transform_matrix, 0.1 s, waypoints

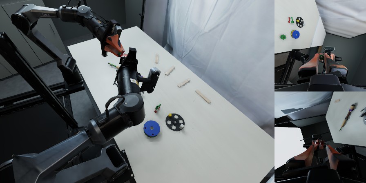R 182 -88 370, 41 89 -18, -32 -4 -95, 36. L 198 -13 363, 21 -93 -30, 30 -23 93, 13. Camera 14 -423 688, 33 51 -79, 84 -54 1
right matrix: 0.855 -0.315 0.412 0.182 -0.446 -0.042 0.894 -0.088 -0.264 -0.948 -0.177 0.370; gripper: 0.036
left matrix: 0.932 0.298 0.207 0.198 0.281 -0.235 -0.930 -0.013 -0.228 0.925 -0.303 0.363; gripper: 0.013

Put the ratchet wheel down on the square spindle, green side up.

right matrix: 0.865 -0.334 0.375 0.192 -0.460 -0.230 0.857 -0.087 -0.200 -0.914 -0.353 0.316
left matrix: 0.941 0.273 0.198 0.195 0.301 -0.413 -0.860 0.002 -0.152 0.869 -0.471 0.313; gripper: 0.000
